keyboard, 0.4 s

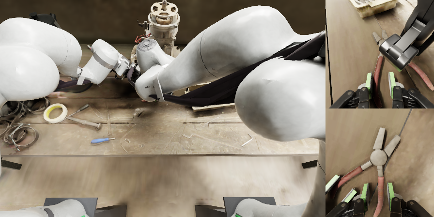R -35 681 471, 5 100 7, 41 4 -91, 35. L -61 688 533, 75 60 -28, -34 -1 -94, 33. Camera 702, 1 87 50, 100 -1 0

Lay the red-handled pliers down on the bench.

R> r4 w4 L> d6 r3 s9 k1 e2 l1
